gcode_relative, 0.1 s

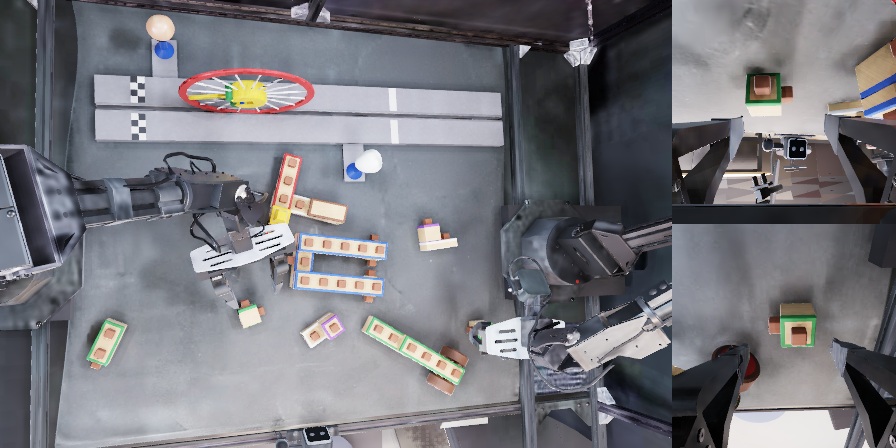R -150 -318 61, -1 0 -100, 0 -100 0, 63. L -61 109 59, -65 -23 -72, 30 -95 3, 60. Camera -4 197 870, 7 -27 -96, -2 -96 27

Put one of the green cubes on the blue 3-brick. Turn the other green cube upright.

T1 G91 G1 X0.0 Y0.0 Z0.0 A0.0 B0.0 C0.0 S63.3
T2 G91 G1 X-1.2 Y-0.1 Z-1.1 A0.0 B0.0 C0.0 S60.6
